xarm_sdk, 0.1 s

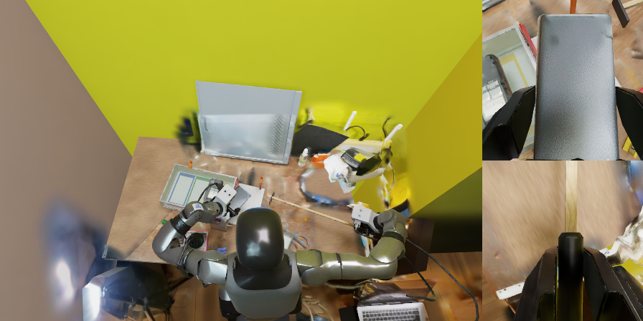R 160 -373 111, 15 31 -94, 90 -44 0, 18. L 258 89 141, 47 -46 -76, -69 -72 1, 66. Camera -143 41 1156, 50 1 -87, -3 -100 -2
right.set_servo_cartesian([159.5, -373.4, 110.6, -179.9, -20.0, 64.1])
right.set_gripper_position(188)
left.set_servo_cartesian([258.3, 89.2, 141.1, 179.3, -40.8, -43.4])
left.set_gripper_position(688)

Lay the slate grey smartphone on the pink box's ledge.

right.set_servo_cartesian([159.5, -373.5, 110.4, -180.0, -20.0, 64.1])
right.set_gripper_position(0)
left.set_servo_cartesian([257.9, 103.1, 145.7, 179.2, -38.7, -44.9])
left.set_gripper_position(261)
